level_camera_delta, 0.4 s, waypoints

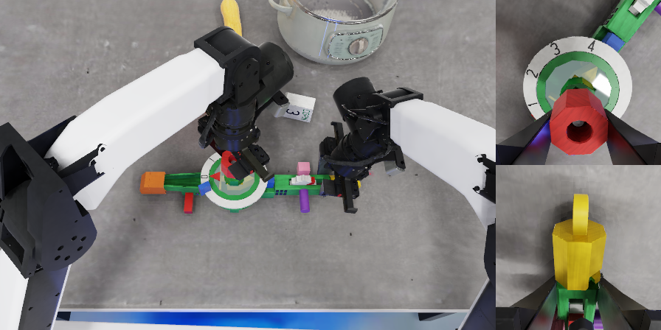R 146 681 318, -26 97 -1, 1 -1 -100, 30. L -16 598 316, -1 100 -1, 60 0 -80, 40. Camera 706, 1 89 46, 100 -2 0

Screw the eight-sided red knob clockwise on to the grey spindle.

R500500500500500500470 L503503501500602499460
